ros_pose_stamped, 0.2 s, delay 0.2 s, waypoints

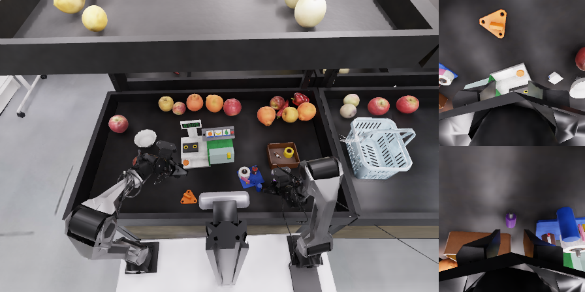R 295 -252 54, 63 6 -77, -11 99 -1, 32. L 304 180 205, 37 -15 -91, 34 94 -2, 50. Camera -160 -4 1084, 54 0 -84, -3 -100 -2
right_pose: {position: {x: 0.2946, y: -0.2516, z: 0.0536}, orientation: {x: -0.056, y: 0.940, z: 0.014, w: 0.337}}
right_gripper: {position: 0.0325}
left_pose: {position: {x: 0.3045, y: 0.1802, z: 0.2053}, orientation: {x: 0.165, y: 0.964, z: -0.045, w: 0.202}}
left_gripper: {position: 0.0502}

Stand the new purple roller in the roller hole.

right_pose: {position: {x: 0.3081, y: -0.2535, z: 0.0598}, orientation: {x: -0.040, y: 0.928, z: 0.016, w: 0.371}}
right_gripper: {position: 0.0321}
left_pose: {position: {x: 0.3043, y: 0.1806, z: 0.2054}, orientation: {x: 0.166, y: 0.964, z: -0.044, w: 0.201}}
left_gripper: {position: 0.0493}
